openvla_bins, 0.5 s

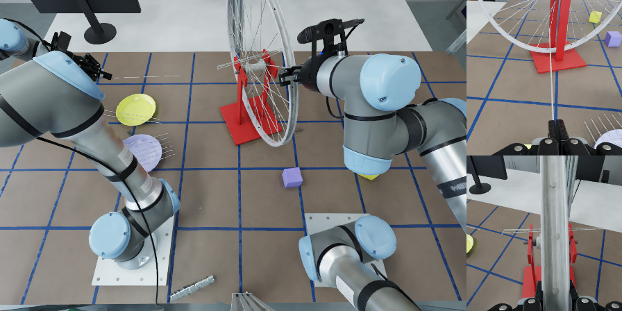R 143 -213 617, -26 -35 90, 94 -31 15, 24. L -462 -292 902, 82 20 54, 9 88 -47, 4. Camera 942, 0 -46 -89

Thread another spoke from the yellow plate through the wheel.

128 128 128 128 128 128 1 192 155 77 130 117 101 0
